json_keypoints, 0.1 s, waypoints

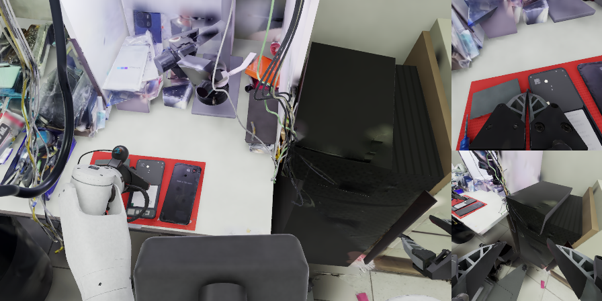R 259 -398 169, 74 33 -58, 40 -92 0, 82. L 482 222 12, 63 -9 -77, -27 -96 -11, 0. Camera -3 1 872, 53 -3 -85, -2 -100 2
{"right": {"points": [169.9, -437.4, 238.7, 238.6, -351.3, 168.7, 279.7, -444.9, 168.6]}, "left": {"points": [406.5, 232.9, 104.5, 479.2, 212.1, 10.8, 484.7, 231.2, 12.9]}}

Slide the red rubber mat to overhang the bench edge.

{"left": {"points": [393.5, 235.3, 92.1, 463.1, 214.0, -3.8, 468.6, 233.2, -2.0]}}
